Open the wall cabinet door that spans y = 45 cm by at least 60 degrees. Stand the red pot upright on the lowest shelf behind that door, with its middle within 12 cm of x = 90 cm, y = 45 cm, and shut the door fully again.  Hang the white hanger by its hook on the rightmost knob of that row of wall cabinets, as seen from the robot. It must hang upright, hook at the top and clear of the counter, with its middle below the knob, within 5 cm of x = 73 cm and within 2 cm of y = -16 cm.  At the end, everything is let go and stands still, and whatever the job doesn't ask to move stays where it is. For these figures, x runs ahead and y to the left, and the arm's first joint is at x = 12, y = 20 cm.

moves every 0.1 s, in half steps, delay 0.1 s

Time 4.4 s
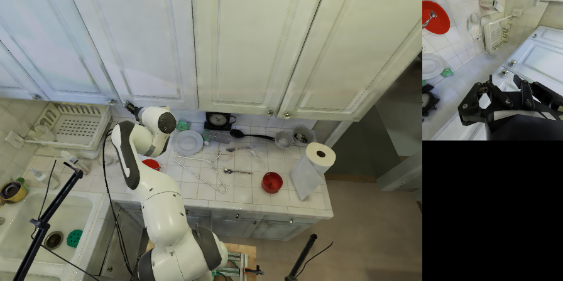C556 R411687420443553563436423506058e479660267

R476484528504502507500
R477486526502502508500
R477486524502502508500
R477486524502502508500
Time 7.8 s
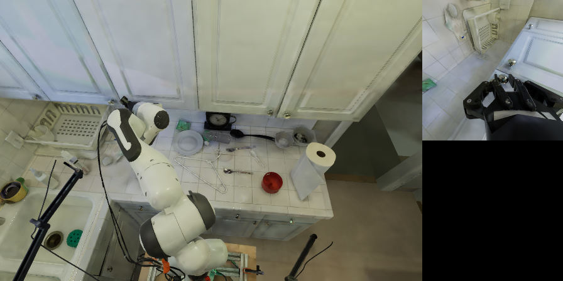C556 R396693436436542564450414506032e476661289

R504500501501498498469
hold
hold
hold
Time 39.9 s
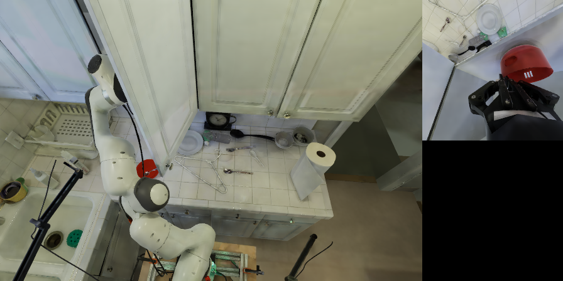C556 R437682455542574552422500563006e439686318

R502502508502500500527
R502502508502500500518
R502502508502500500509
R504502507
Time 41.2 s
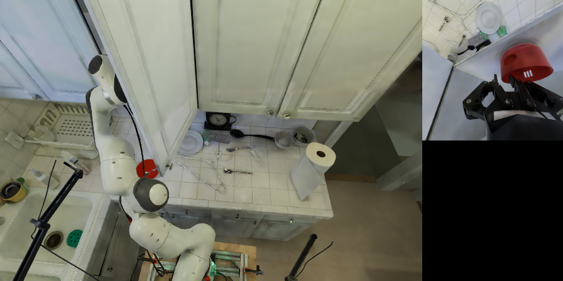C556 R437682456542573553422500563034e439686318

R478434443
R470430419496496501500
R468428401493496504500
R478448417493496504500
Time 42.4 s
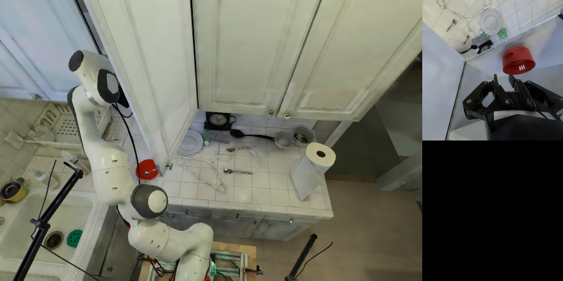C556 R433668442542573553421501561034e439682312

R497496497
R498496499
hold
hold
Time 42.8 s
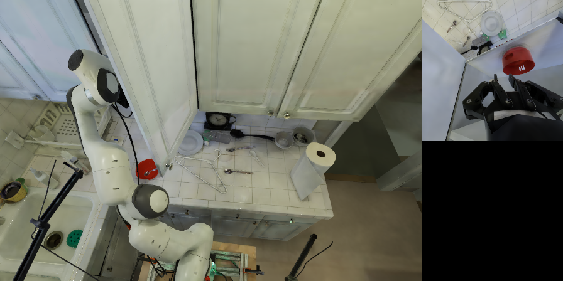C556 R432667441541574553420500561034e440681312

hold
R501502504
R501500504
hold
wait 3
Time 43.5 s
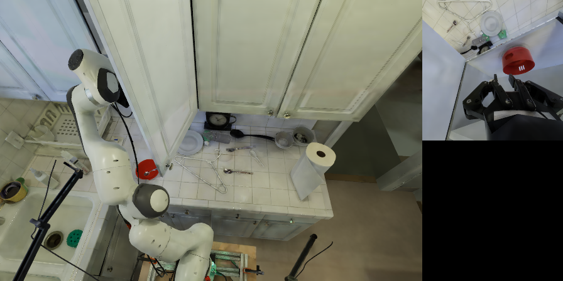C556 R432667442541574553420500561034e440681312

hold
R491490480500498500500
R484480457499498502500
R476470432497496503500
R471462412495494503500
R471460404493492506500
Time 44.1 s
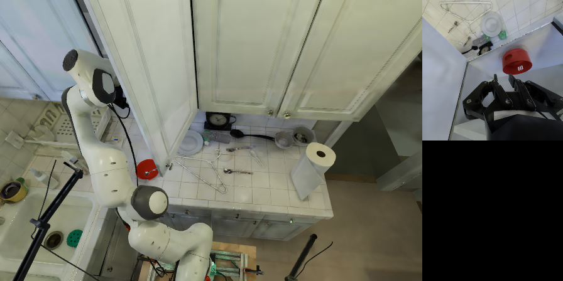C556 R430664437541574553420501560034e440681309

R482474426493492506500
R489478429493492506500
R493482428491490506500
R489480418491490506500
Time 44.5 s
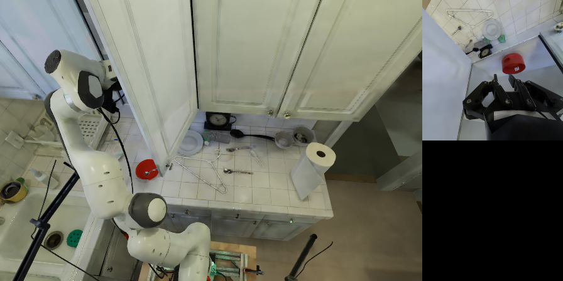C556 R425657425539575554419500558034e439678302

R489486429491490506500
R489486427489488505500
R490486424489488505500
R491482418489486505500
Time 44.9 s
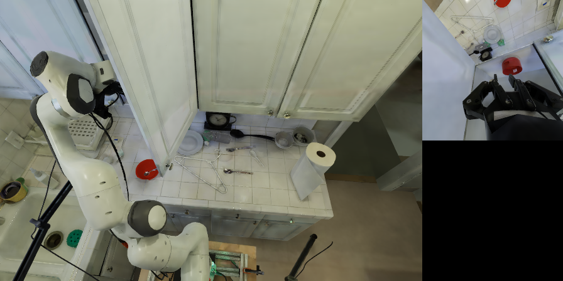C556 R422653414536577554417500556034e440675296

R494488432491488504500
R494488430491486504494
R495488425491486504494
R495486419489484505500
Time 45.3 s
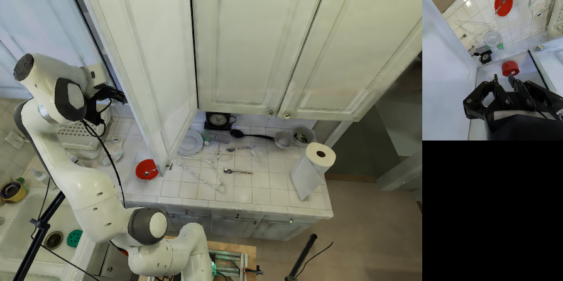C556 R419647401532578554415499552027e441672289

R496492433489486505500
R498492433489486507500
R500492430489484507500
R500488420489484507500
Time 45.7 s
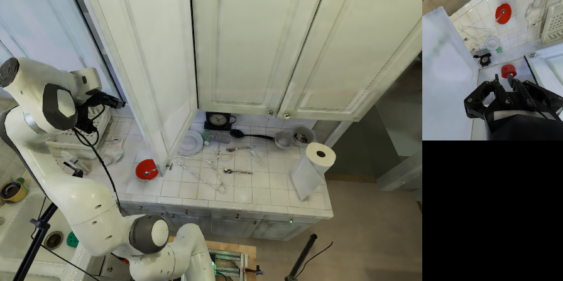C556 R417644391528580553413499549027e443671283

R499494434491484506500
R499496434489484507494
R502496432489482507494
R502494423487480507495
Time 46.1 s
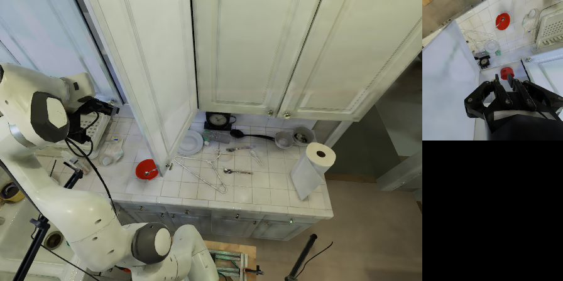C556 R415639378524581554410497544021e445669276

R502498438490482509500
R501500436488480511500
R505502433488480511500
R507500424486478511500
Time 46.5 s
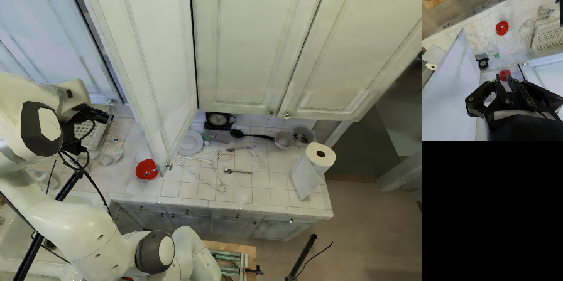C556 R415636367519582554408496539021e448668271

R506504439488480509500
R511504436488480511493
R517504432488478511493
R523502423487476513495
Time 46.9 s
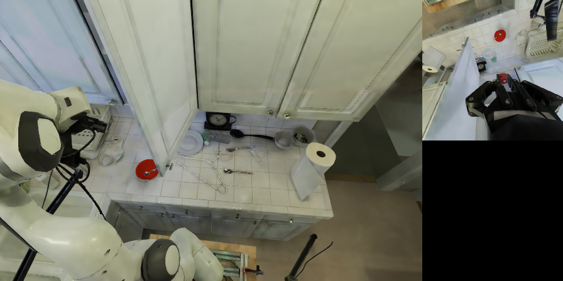C556 R416633355511584553406493532017e452667265

R521506440488478511500
R530510444487476515500
R540516445486474518500
R553516438484472520500
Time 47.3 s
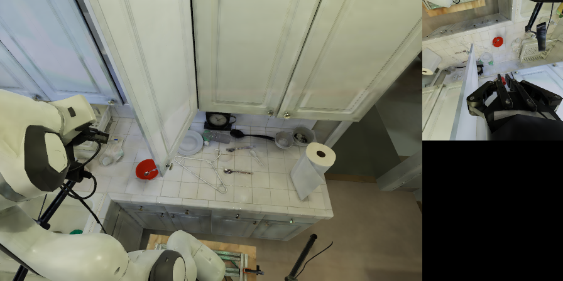C556 R419630344502586551404488524014e456667259

R545518454486476518500
R550526461486474520493
R560532465485470522493
R568536465483468525495
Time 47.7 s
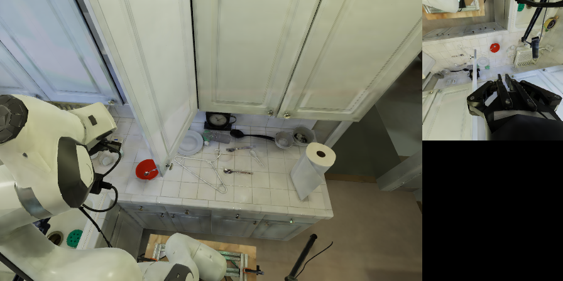C556 R427629335491588547403482515010e462667251

R579542471482468529500
R581548479483466533500
R576552484485466532500
R576560492486466534494
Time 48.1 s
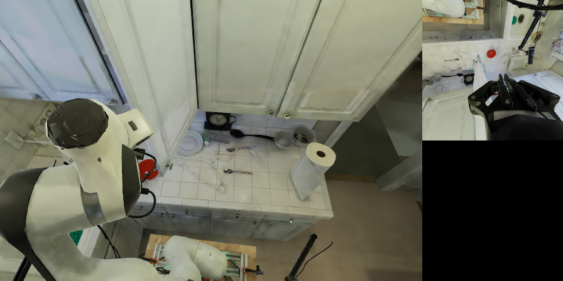C556 R439630329475588540404471505007e468668244

R576566499486466536494
R571568504488468536494
R568572511488468536500
R566576517490468537500
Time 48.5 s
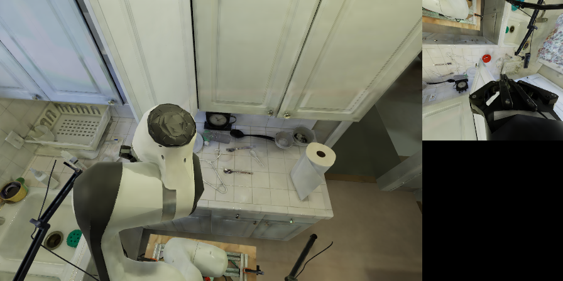C556 R454636327457585532410457494001e475670238

R560576521490468537500
R558580527493468541500
R553582533494470543499
R545580535496472542499
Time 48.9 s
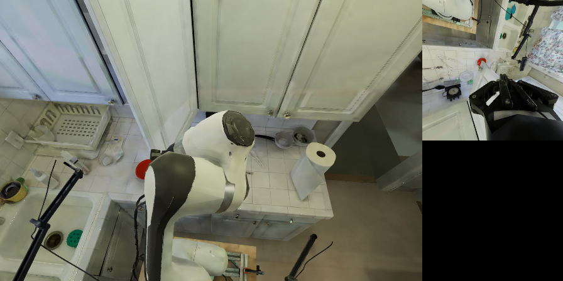C556 R464643328444579525417446487001e480671235

R538586538498472544499
R531590542500472545499
R522586542500476543499
R509592545503476547499
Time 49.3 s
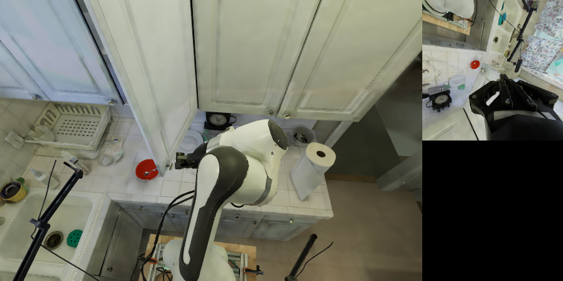C556 R473653331429569517429433479001e484672234

R495596550503478549499
R486588546504480544499
R464586550504482542499
R445582554504484542499
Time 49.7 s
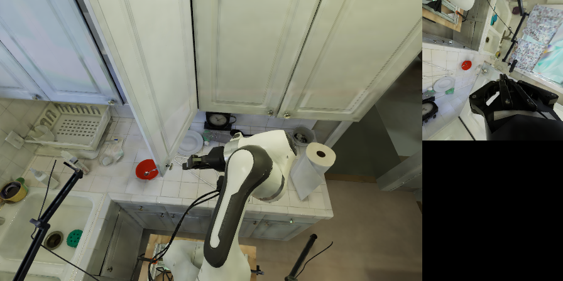C556 R476664337416553511446421471001e487673233

R440570549502486536499
R427562548502488533499
R417554548501490531499
R407544549502492524499
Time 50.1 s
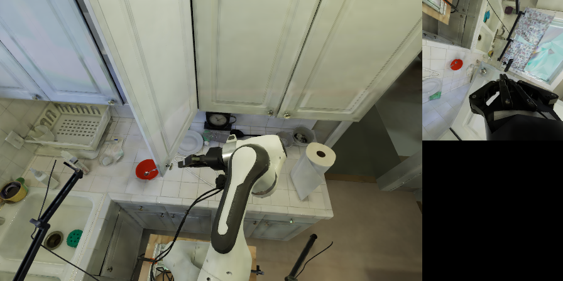C556 R470670342410543508457416467001e488673233

R402538546501494520499
R396532545500496516499
R393528544497496515499
R415528532497498513499
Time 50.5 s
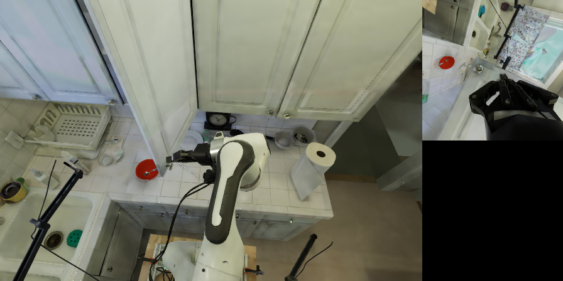C556 R458671348407536507464414465001e489672234

R416530534496500511499
R410528538495500512499
R406528539495500512499
R401530544495504512499
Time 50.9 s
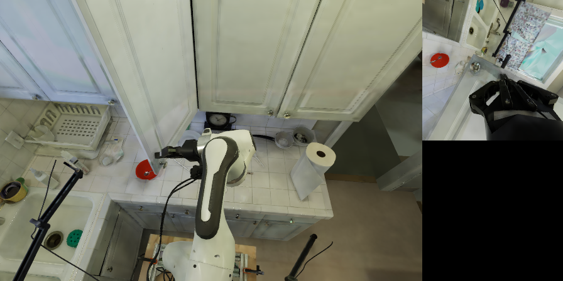C556 R447671352406535507465414463001e488672234

R401530552493506512499
R404532556493508512499
R408532563490510511499
R409534567490512509499
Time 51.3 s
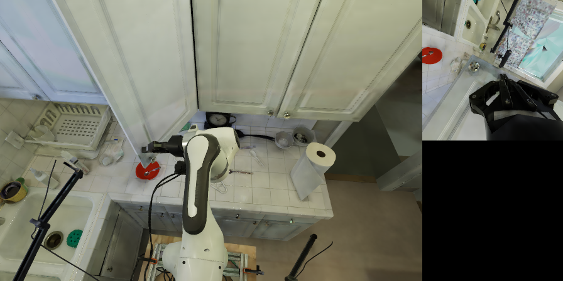C556 R435670358406532510466414462001e486671235

R414534570490512509499
R415534574488514509499
R418534577488516509499
R422534578487516507499
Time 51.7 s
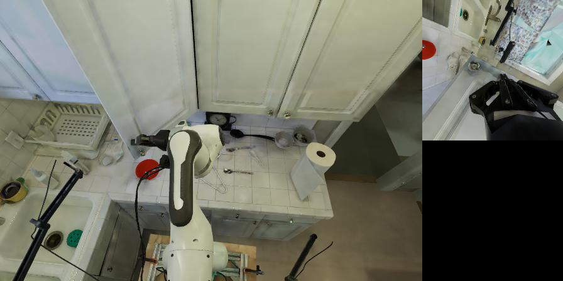C556 R423671367406531516465414463001e485670238

R425532582489518507499
R428532587489518507499
R432530588489520507499
R436532593489520505499
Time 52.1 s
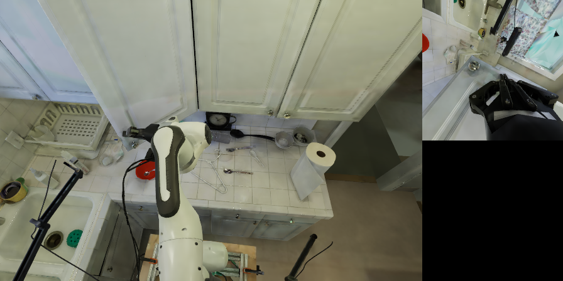C556 R413671377408529525464413466001e483667243

R437532597489522505499
R441534596489522507499
R445534599489524507499
R448536603489524507499
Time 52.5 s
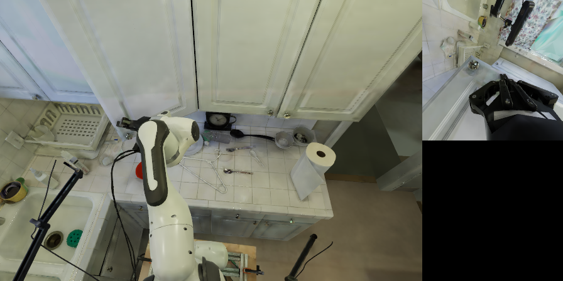C556 R405670389410528534461413469001e480664250

R454538601489524507499
R459538604489524507499
R462540608489526507499
R466540600489524507499
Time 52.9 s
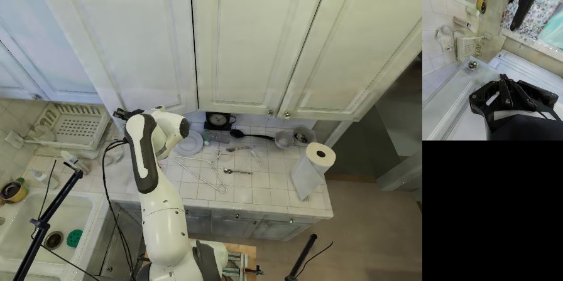C556 R399670404415526545459413474001e478662260

R471542603489526507499
R474542607491526506499
R480544589491522506499
R484544588491522506499
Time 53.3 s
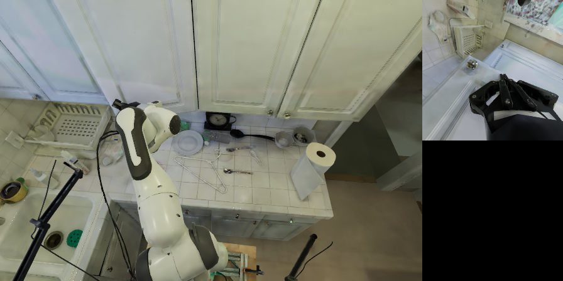C556 R396669415419525554458412477001e477661268

R487546585491522506499
R490546572491518506499
R491548566491516506499
R493548559491516504499
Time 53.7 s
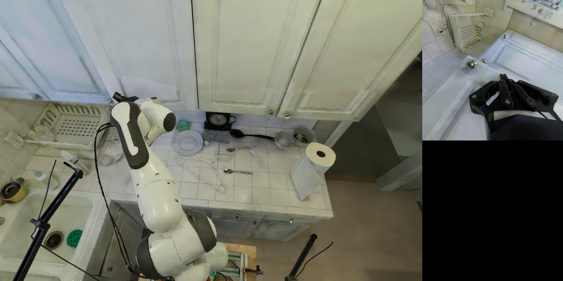C556 R395669425424522561458411480001e476660276

R492548553493514504499
R492550545490512502499
R493552539490512502499
R494554534490510502499
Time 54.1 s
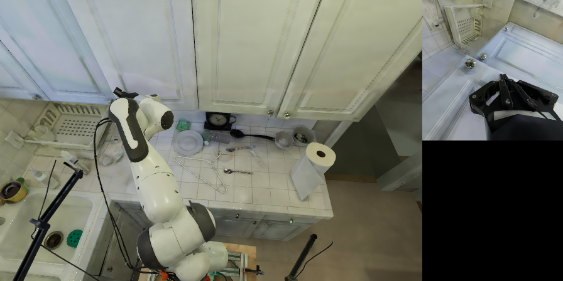C556 R395668432427521565459411482001e475660282

R493556530490510502499
R492556529490510502499
R492556529490510500499
R491556525490508500499
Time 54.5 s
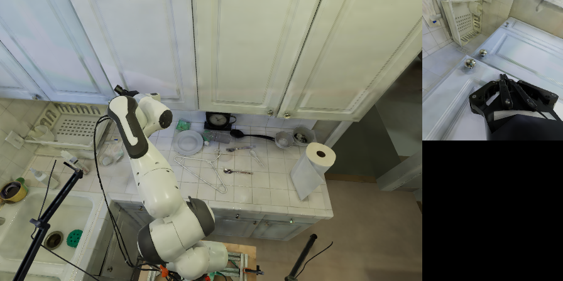C556 R395668435429520567459410483001e475660285

R492556518492506500499
R493558512492506500499
R492558508491504498499
R491558506491504498499
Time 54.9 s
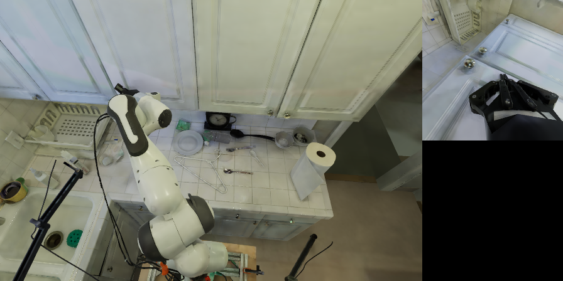C556 R395667437429519568460410484001e475661287

R491558504491504498499
R493554504491504498499
R494542499494502499499
R497522495
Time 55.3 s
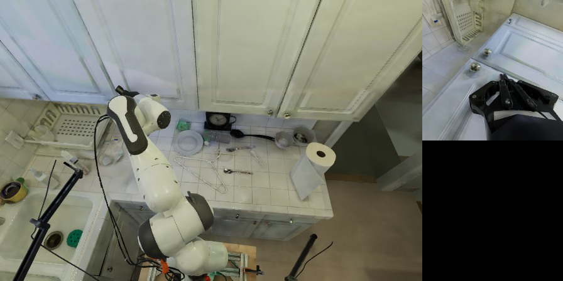C556 R394673439430522569459410487001e475661288

R501506494
R503498493
R503496493
R503496495
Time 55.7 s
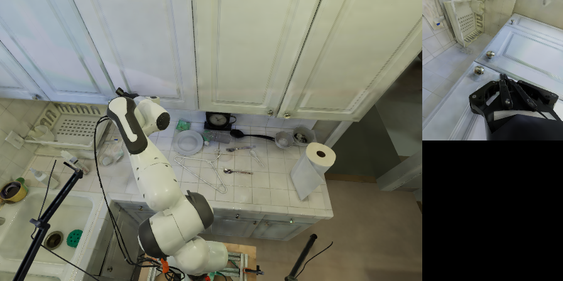C556 R394675439431523568459409489001e475661289

R505496495
R503498495
R503500495
hold
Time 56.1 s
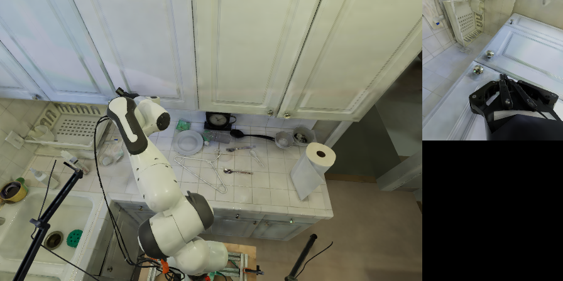C556 R394675438431522569459409488001e475661288

hold
hold
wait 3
R518508488495500497499
R535518473492502494499
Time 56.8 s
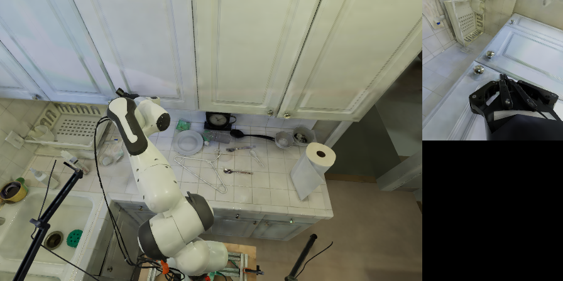C556 R394675438431522569459410488001e475661287

R554534460489504488499
R564546450484506485499
R569554443482508484499
R569566445480508484499
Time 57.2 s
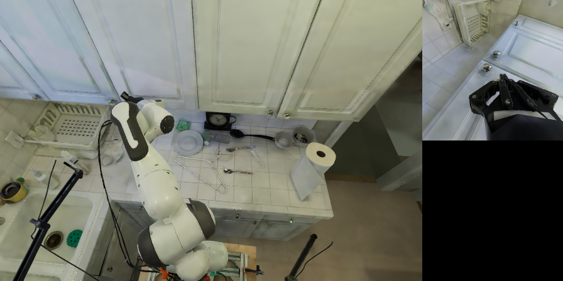C556 R401679434434528569454411492001e476660282

R568574447477510483499
R567580451477510483499
R551562463480508486499
R550564470481508488499
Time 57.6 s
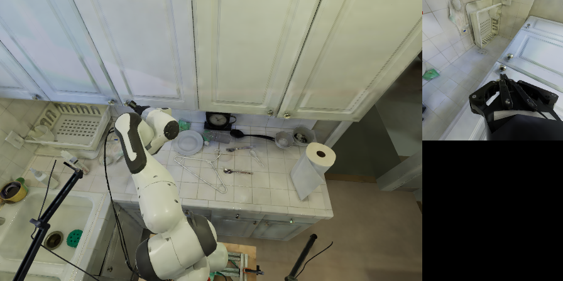C556 R410689427439539569447415501001e476660273

R551568473480508486499
R556578476480508484499
R545562481483508488499
R546562485483508488499
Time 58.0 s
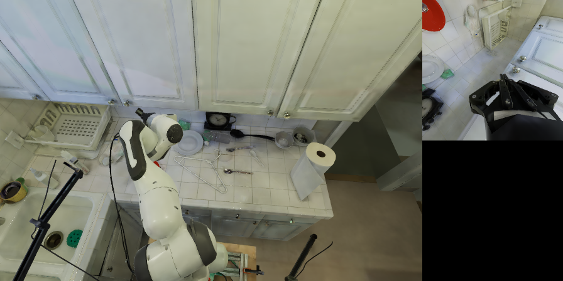C556 R418701424444549567442419510001e476660269

R547566489480508486499
R553576490480510484499
R544560494483508488499
R542564496482510486514
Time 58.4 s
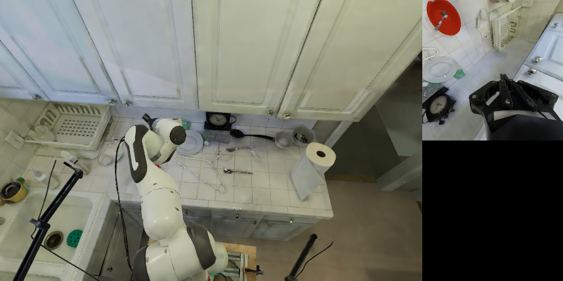C556 R425711422449557564437424518001e475661268

R543566498480510486506
R547576499480510484500
R537560501483508488494
R538564505483508488505
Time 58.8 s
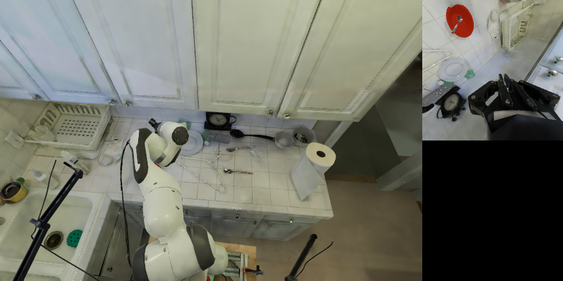C556 R431720421454564562434429525007e475661268

R541570507483508488505
R545580510480510486505
R536564512483508488500
R536566514483508488505
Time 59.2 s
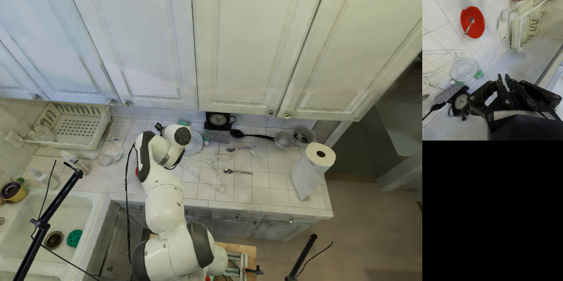C556 R437730421460571558431435532012e474660271

R538568514481508488505
R544576514481508488500
R536560514483508490500
R538562514483508490505
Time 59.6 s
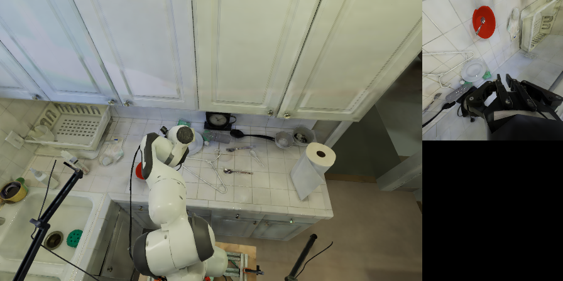C556 R445742421466578552428443540017e475660276

R540566513483508490505
R546576514481508488500
R536560514484506492500
R539562516484506492505
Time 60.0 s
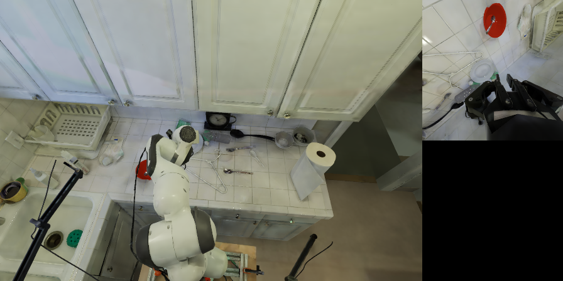C556 R450750421471583548427449545022e475660280

R541564515484506492505
R547572516482508492500
R535558516486506493500
R537560516486506493505
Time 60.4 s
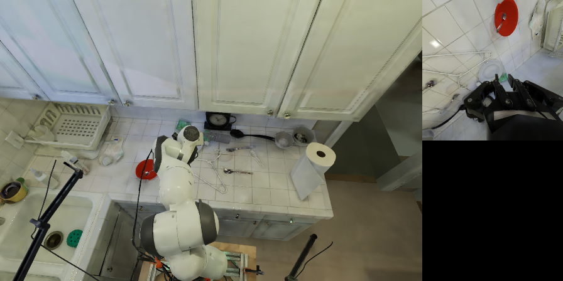C556 R457760421475588542426455550027e477660286

R541560519486506493505
R548566520484506492500
R538552522488506495500
R541554525488506495500
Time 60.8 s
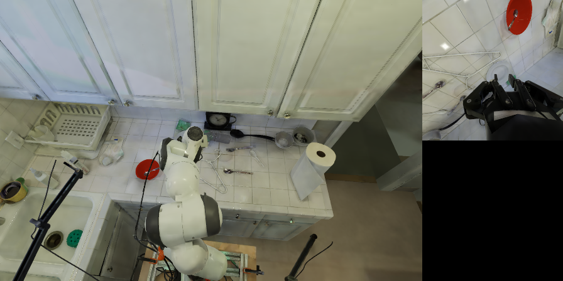C556 R464770420480591535425462554033e480661292

R546556528488506495500
R554564530486506495500
R542552529489506496500
R545554533489506496500
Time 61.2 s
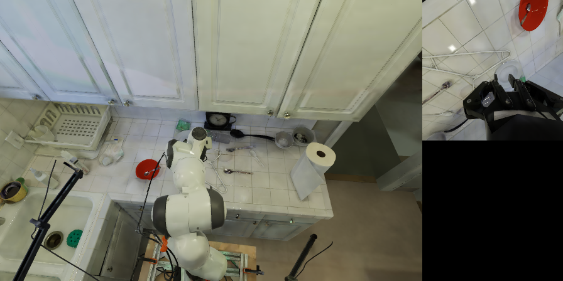C556 R471780420483594529425468558033e483663299

R549558532488506495500
R555564532486506495500
R544550531489504496500
R549552532489504496500
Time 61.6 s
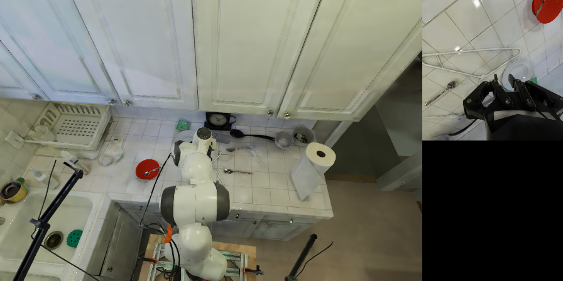C556 R479789420486596524425474561033e488665306

R553554535486506495500
R562560535484506493500
R549548534488506495500
R552548539486506495500
